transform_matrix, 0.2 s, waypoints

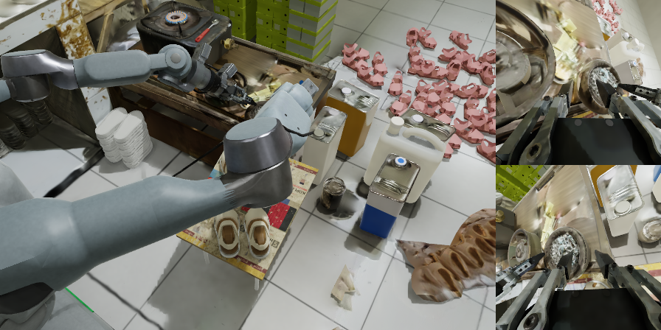R 751 -182 99, 49 34 -80, -8 -90 -43, 44. L 765 -58 104, 57 -45 -69, -12 -87 48, 43. Camera 5 -572 927, 52 35 -78, 56 -83 0
right matrix: 0.868 -0.077 0.490 0.751 -0.275 -0.898 0.345 -0.182 0.413 -0.434 -0.801 0.099; gripper: 0.044
left matrix: 0.814 -0.116 0.569 0.765 0.191 -0.872 -0.451 -0.058 0.548 0.476 -0.687 0.104; gripper: 0.043

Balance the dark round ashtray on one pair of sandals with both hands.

right matrix: 0.867 -0.075 0.492 0.753 -0.275 -0.897 0.346 -0.181 0.416 -0.436 -0.799 0.093; gripper: 0.042
left matrix: 0.817 -0.113 0.565 0.763 0.193 -0.870 -0.453 -0.060 0.543 0.479 -0.689 0.095
